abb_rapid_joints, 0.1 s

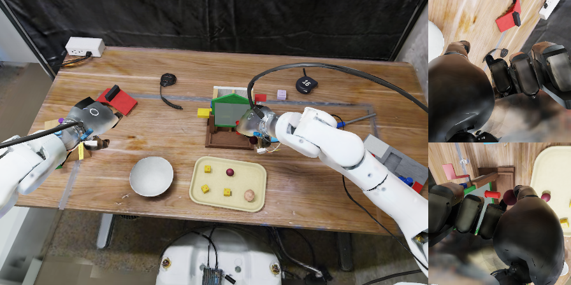R joints -29 -48 -37 -127 -54 11 57, 493 -79 162, 11 -11 -99, -80 -60 -2, 20, tips 6 -143 241, 5 -171 241, 13 -139 144, 30 -147 140, 45 -146 122. L joints 97 60 -37 -140 47 -7 -40, 452 316 239, 30 20 -93, 95 -19 26, 32, tips -40 138 239, -40 178 238, -17 145 149, 0 151 138, 18 158 128. Camera 38 19 900, 52 2 -86, 4 -100 0
T_ROB_R: MoveAbsJ [-28.6,-48.3,-36.7,-127.4,-53.8,11.4,57.1], vmax, fine, tool0;
T_ROB_R: g_MoveTo 20.0;
T_ROB_R: Set_thumb [6.0,-142.7,240.8];
T_ROB_R: Set_index [5.3,-171.2,241.2];
T_ROB_R: Set_middle [12.8,-139.4,143.8];
T_ROB_R: Set_ring [29.6,-146.9,139.5];
T_ROB_R: Set_little [45.3,-145.9,122.3];
T_ROB_L: MoveAbsJ [97.0,60.4,-37.0,-140.1,46.7,-7.4,-39.9], vmax, fine, tool0;
T_ROB_L: g_MoveTo 31.9;
T_ROB_L: Set_thumb [-40.4,137.8,238.7];
T_ROB_L: Set_index [-40.4,178.1,238.4];
T_ROB_L: Set_middle [-16.8,145.1,148.8];
T_ROB_L: Set_ring [-0.3,151.4,137.6];
T_ROB_L: Set_little [18.1,157.9,127.7];

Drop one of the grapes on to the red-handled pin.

T_ROB_R: MoveAbsJ [-19.3,-45.3,-37.9,-124.4,-51.7,17.1,60.5], vmax, fine, tool0;
T_ROB_R: g_MoveTo 18.8;
T_ROB_R: Set_thumb [5.7,-142.1,241.1];
T_ROB_R: Set_index [5.1,-172.1,241.5];
T_ROB_R: Set_little [45.3,-146.0,122.2];
T_ROB_L: g_MoveTo 34.2;
T_ROB_L: Set_thumb [-40.3,138.2,238.6];
T_ROB_L: Set_index [-40.4,177.9,238.3];
T_ROB_L: Set_little [18.1,158.0,127.6];
